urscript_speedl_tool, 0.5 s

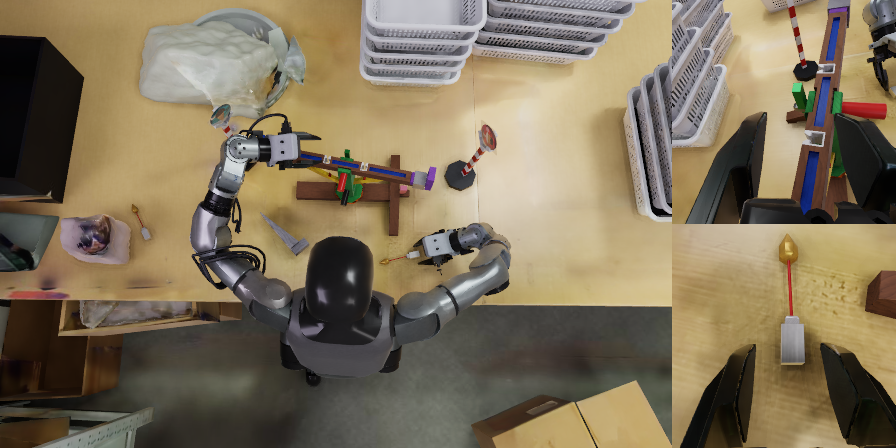R 213 1316 213, -70 70 -15, -21 0 98, 39. L -41 1043 388, 91 39 13, 2 27 -96, 41. Camera 1340, 0 98 22, 100 0 0

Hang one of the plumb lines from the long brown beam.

speedl(in_tool([-0.008, -0.001, 0.018, -0.01, 0.00, 0.01]), a=5) # right
rq_move(134) # right
speedl(in_tool([0.000, 0.000, 0.000, 0.00, 0.00, 0.00]), a=5) # left
rq_move(126) # left
